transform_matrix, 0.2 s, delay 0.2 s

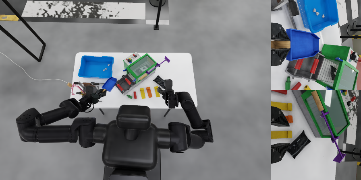R 397 -212 229, 63 13 -77, 20 -98 -1, 41. L 366 271 161, 66 -34 -67, -38 -92 9, 18. Camera -40 -22 1294, 36 2 -93, 6 -100 0
right matrix: 0.753 0.198 0.628 0.397 0.148 -0.980 0.132 -0.212 0.642 -0.007 -0.767 0.229; gripper: 0.041
left matrix: 0.649 -0.383 0.657 0.366 -0.201 -0.920 -0.337 0.271 0.734 0.086 -0.674 0.161; gripper: 0.018

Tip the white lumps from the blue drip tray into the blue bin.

right gripper: 0.040
left matrix: 0.425 -0.676 0.602 0.310 -0.364 -0.736 -0.570 0.305 0.829 0.023 -0.559 0.071; gripper: 0.000
